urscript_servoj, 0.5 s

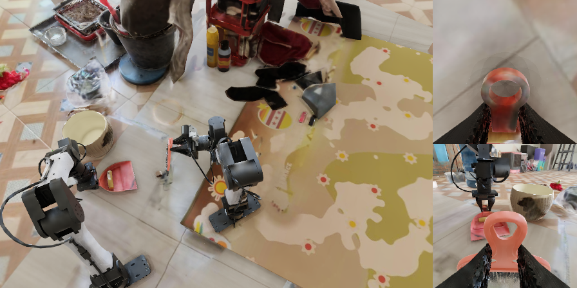R joints -14 87 22 45 -77 -20, 302 -136 154, 45 89 -10, 89 -45 0, 28. L joints -5 118 84 -58 1 -87, 372 198 26, -3 -3 -100, 99 -13 -3, 31. Camera -185 -43 1027, 42 -24 -88, -50 -87 0
servoj([-0.2500, 1.5104, 0.3801, 0.7809, -1.3454, -0.3429]) # right
rq_move(178) # right
servoj([-0.0814, 2.0559, 1.4638, -1.0041, 0.0233, -1.5215]) # left
rq_move(172) # left

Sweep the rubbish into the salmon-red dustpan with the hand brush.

servoj([-0.2494, 1.5105, 0.3819, 0.7576, -1.3419, -0.3506]) # right
rq_move(255) # right
servoj([-0.0814, 2.0559, 1.4637, -1.0041, 0.0222, -1.5215]) # left
rq_move(255) # left
